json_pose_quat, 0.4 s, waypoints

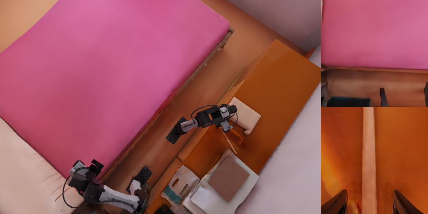R -235 -466 339, -42 20 -88, 42 91 1, 48. L 275 281 678, 50 3 -87, 1 -100 -3, 98. Camera 56 -87 1728, 12 -15 -98, -79 -62 0
{"right": {"position": [-0.235, -0.466, 0.339], "rotation": [0.235, -0.207, -0.948, -0.056], "gripper": 0.048}, "left": {"position": [0.275, 0.281, 0.678], "rotation": [0.015, -0.966, -0.002, -0.257], "gripper": 0.098}}

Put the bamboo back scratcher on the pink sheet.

{"right": {"position": [-0.237, -0.464, 0.326], "rotation": [0.233, -0.203, -0.950, -0.053], "gripper": 0.047}}
